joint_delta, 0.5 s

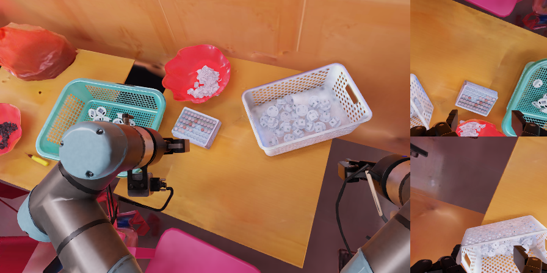R joints 60 -97 101 -114 -71 -41, 560 -293 258, 44 12 -89, -25 97 1, 72. L joints 57 -102 101 -104 -74 -45, 503 135 263, 35 10 -93, -24 97 1, 73. Camera 331 -132 865, 32 27 -91, 28 -94 -18

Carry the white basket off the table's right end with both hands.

R560781268474520435486 L468775275527477325485
